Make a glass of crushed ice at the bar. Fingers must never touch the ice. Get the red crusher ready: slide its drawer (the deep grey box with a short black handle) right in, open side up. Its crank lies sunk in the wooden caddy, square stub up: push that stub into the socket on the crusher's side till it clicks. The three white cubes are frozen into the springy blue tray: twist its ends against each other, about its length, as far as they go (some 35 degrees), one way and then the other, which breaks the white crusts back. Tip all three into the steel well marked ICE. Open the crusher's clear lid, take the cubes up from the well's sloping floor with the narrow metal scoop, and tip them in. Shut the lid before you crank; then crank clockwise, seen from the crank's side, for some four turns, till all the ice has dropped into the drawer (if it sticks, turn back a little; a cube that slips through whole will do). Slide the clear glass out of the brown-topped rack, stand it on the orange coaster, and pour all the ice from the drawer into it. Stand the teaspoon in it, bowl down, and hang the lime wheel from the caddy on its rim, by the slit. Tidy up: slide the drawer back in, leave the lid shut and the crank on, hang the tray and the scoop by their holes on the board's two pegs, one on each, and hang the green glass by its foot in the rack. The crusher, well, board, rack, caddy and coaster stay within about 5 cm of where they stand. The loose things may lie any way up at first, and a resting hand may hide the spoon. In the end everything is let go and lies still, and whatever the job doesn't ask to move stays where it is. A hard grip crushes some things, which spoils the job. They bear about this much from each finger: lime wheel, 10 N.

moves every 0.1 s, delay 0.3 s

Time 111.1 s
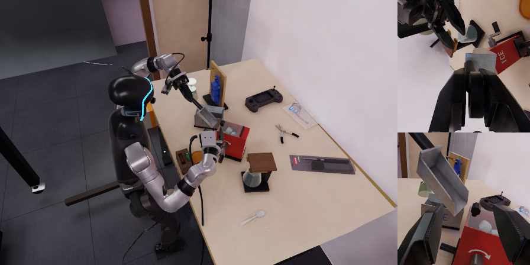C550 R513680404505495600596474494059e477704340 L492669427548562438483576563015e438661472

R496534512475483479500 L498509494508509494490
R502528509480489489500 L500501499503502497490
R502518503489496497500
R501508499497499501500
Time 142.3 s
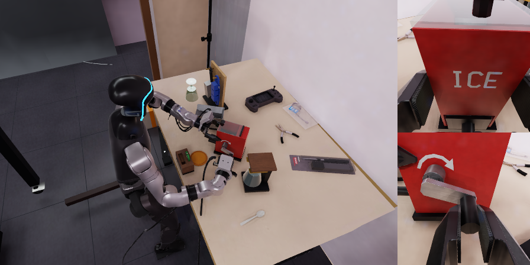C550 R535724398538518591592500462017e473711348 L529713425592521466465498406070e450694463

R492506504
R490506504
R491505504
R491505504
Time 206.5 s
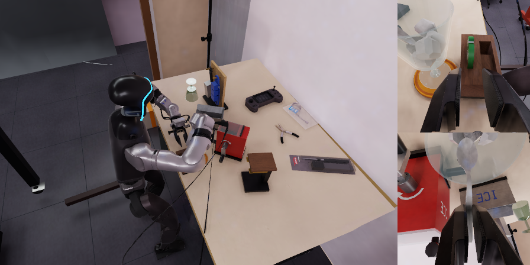C550 R508701418519588543415493553008e497663357 L485719413533541415407497462022e434683473

R499502500
hold
R499502500
hold
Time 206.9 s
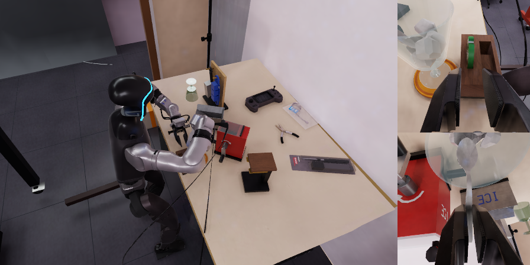C550 R508702418519588543415493553008e497663357 L485719413533541415407497462022e434683473

hold
hold
hold
R499500500500500500515
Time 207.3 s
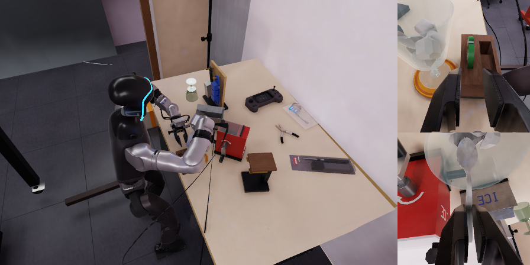C550 R508702418519588543415493553008e497664357 L485719413533541415407497462022e434683473

R500500500500500500515
R500500500500500500512
hold
hold
hold
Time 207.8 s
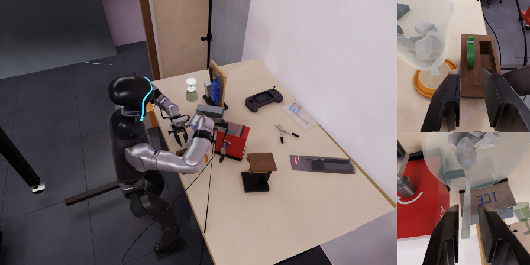C550 R508702418519588543415492553022e497663357 L485719413533541415407497462022e434684473

hold
R498489495 L503502495
R496479492 L504504491
R494478492 L504505491
R494482493 L504506492
R495486493 L505506492
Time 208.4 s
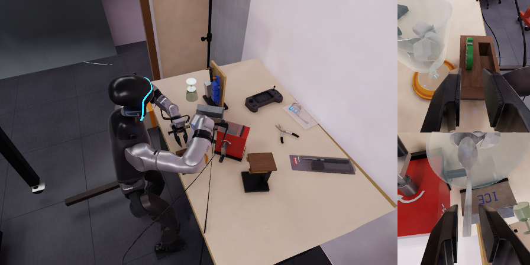C550 R508698417520588543415493553022e497661356 L485719410533540414407496463022e435685473

R496486494 L505506493
R497489495 L504505495
R498491496 L503504496
R499492496 L503503496
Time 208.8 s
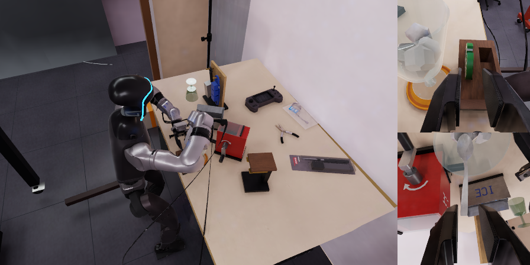C550 R506692415519588543415493552022e495658355 L486721407533540414407496462022e437687472

R500494497 L502502497
R500497498 L503503496
L503504495
L503503495
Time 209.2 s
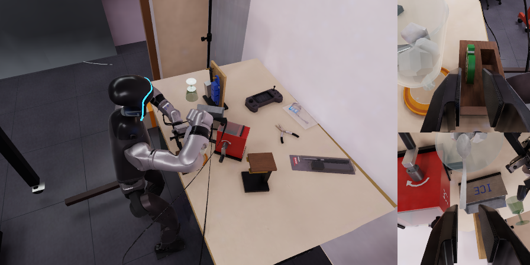C550 R505690414519588543415493552022e495656354 L487722406533540415408496462022e439688471

L502502498
hold
hold
hold
